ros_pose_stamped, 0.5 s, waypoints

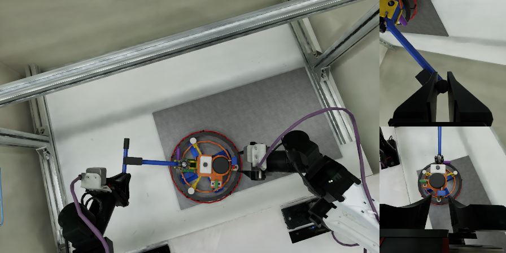R 229 -86 193, 27 82 -50, 95 -30 1, 46. L 286 251 196, 77 -43 -47, 32 90 -29, 16. Camera 233 70 956, 18 -5 -98, -28 -96 0
right_pose: {position: {x: 0.2293, y: -0.0855, z: 0.1934}, orientation: {x: -0.699, y: -0.513, z: -0.405, w: 0.290}}
right_gripper: {position: 0.0464}
left_pose: {position: {x: 0.2865, y: 0.2512, z: 0.1963}, orientation: {x: 0.073, y: 0.856, z: -0.211, w: 0.467}}
left_gripper: {position: 0.0157}

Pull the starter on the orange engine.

right_pose: {position: {x: 0.2362, y: -0.0734, z: 0.1740}, orientation: {x: -0.707, y: -0.507, z: -0.403, w: 0.285}}
right_gripper: {position: 0.0462}
left_pose: {position: {x: 0.2865, y: 0.2511, z: 0.1964}, orientation: {x: 0.074, y: 0.855, z: -0.211, w: 0.467}}
left_gripper: {position: 0.0004}
